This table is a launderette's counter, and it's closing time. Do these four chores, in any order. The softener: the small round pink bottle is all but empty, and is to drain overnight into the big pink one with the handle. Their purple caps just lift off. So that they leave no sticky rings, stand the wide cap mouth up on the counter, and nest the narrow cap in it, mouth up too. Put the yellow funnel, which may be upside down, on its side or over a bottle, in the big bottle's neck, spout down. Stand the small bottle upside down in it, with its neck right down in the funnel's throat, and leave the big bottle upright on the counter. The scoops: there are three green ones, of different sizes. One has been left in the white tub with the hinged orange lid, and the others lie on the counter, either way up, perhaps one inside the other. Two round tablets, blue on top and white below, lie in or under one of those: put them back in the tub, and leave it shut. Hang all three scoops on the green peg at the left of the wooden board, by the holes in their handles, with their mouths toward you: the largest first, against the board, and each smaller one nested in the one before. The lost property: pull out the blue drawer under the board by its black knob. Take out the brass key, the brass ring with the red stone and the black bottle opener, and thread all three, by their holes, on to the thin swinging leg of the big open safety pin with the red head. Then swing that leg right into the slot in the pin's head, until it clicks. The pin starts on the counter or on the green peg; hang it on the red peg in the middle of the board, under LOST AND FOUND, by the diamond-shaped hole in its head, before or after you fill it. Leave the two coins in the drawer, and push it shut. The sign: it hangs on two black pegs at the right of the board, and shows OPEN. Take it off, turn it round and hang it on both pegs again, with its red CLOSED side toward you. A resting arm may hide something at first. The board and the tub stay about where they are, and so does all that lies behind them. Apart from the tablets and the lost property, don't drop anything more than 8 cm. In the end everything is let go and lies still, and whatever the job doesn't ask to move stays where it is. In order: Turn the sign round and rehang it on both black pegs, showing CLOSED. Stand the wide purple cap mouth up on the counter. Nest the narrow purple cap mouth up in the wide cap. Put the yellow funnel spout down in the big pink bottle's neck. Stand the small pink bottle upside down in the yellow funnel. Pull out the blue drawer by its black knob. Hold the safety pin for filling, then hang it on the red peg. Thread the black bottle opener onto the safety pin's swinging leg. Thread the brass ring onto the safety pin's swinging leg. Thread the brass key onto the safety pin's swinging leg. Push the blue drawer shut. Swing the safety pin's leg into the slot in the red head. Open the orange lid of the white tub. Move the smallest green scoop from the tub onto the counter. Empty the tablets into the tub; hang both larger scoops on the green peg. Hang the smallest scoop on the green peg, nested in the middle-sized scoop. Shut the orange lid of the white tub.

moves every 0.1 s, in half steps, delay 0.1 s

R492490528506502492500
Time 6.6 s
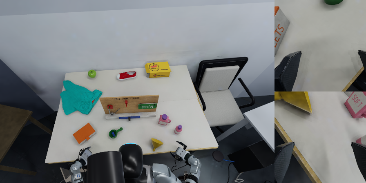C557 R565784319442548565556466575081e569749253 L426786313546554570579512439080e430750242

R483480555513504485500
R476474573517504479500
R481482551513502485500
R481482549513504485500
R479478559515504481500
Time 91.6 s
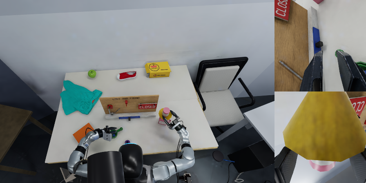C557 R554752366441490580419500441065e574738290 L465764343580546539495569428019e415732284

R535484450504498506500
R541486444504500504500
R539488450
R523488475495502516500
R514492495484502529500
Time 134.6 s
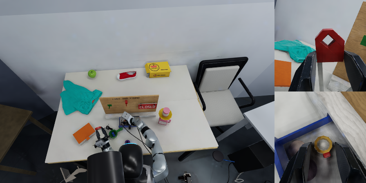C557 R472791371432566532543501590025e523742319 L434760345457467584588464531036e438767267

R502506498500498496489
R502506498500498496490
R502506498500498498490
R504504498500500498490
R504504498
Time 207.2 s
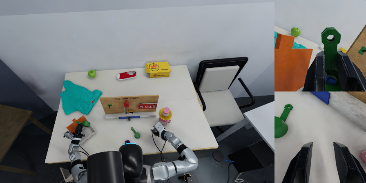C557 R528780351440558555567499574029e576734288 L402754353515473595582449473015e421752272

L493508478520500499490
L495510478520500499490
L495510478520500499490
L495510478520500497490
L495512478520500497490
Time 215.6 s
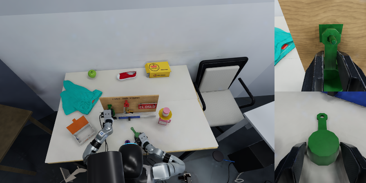C557 R500792342446543573580501559042e563759286 L451754380493525597600499507025e428748299

R498498504502500498490
R500498504500500500490
R500498502500500500490
L503498484
L504494472
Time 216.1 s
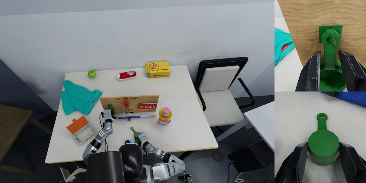C557 R500791343446543572580500560042e563759286 L451753380493525597600500507026e428748298

L504492466
L501492478
L501494482
L501494482
L499496480
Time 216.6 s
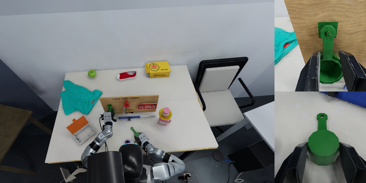C557 R500791343446543573580500560042e563759286 L452752375493524597600500507026e426748296

L499496482
L499496482
L499496482
L499498486
L498500492
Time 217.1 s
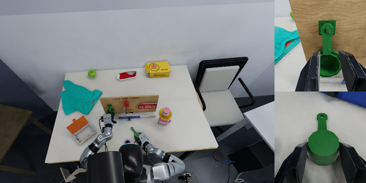C557 R500791343446543573580500560042e563759286 L452751371494524597600500507026e425748294

hold
L496502498
L496504498
hold
hold
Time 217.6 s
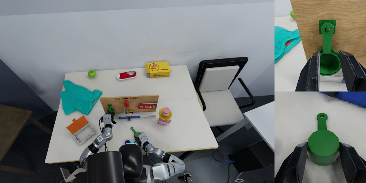C557 R500791343446543573580500560042e564758287 L452751371493525597600500507026e424748293

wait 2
R500470500 L503500490505502490505
R500442500 L507500480507506482505
R498440500 L509494482509508482500
R488456497493492514490 L511488481513508481500
R482470497487484525490 L511490477515510477500
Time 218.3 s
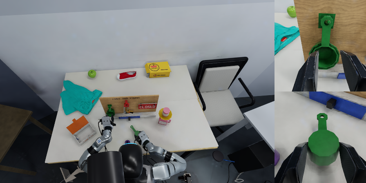C557 R500783343445542572580500560042e565756288 L453752367498523597599491504030e423749289

R478470501484480531490 L512490471517512473500
R478468505484480533490 L512484471519512473500
R480470505484480535490 L514484471519512473500
R482470505482480535490 L514482471519512473500
R482470505482480535490 L514486471517512473500
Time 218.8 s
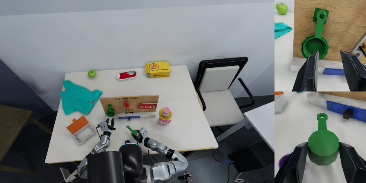C557 R494777342426535557566525571042e567754290 L455753361510514599595470495030e422753279

R482470505482480533490 L514486469517512473500
R482470507482482533490 L514488469517512473500
R480468507484480535490 L514488467517512473500
R482470505482480535490 L514490467517512473500
R484470505482480533490 L516490467517512473500
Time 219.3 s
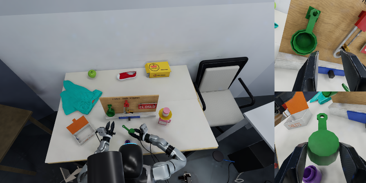C557 R489769342409518537541551576042e564753294 L457752353520499598585450482030e424757268

R484470505482480533490 L516492467517512473500
R482470507482480533490 L514494465517512473500
R484470507480480533490 L514498465515512473500
R484470507480480533490 L516502465513514473500
R484472505480480533490 L516502465512514473500
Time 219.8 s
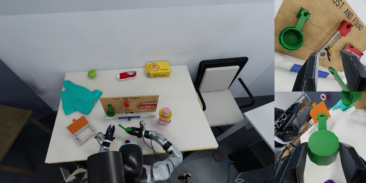C557 R484762342402499520514567573042e559755299 L459750346526481595571437468030e428759260

R484472505480480533490 L516504463512514471500
R484472505480480533490 L516504463512514471500
R484470505480480533490 L516506463510514470500
R492482506487488521490 L511506475505510480500
R494482506487488519490 L513506481505508480500e519508483
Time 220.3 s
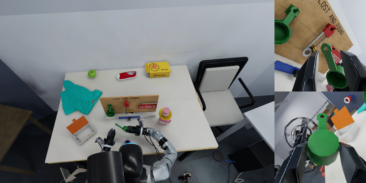C557 R480756343403478506487576564042e552756305 L461750339529467590554428456030e432761255

R492480504489488521490 L513504483505508482500e521510485
R490478505487488521490 L513506481503508482500
R496488506491494514490 L513508487501508488500
R496488506493494512490 L512504493501506488500
R494484504493492514490 L514504495501506488500
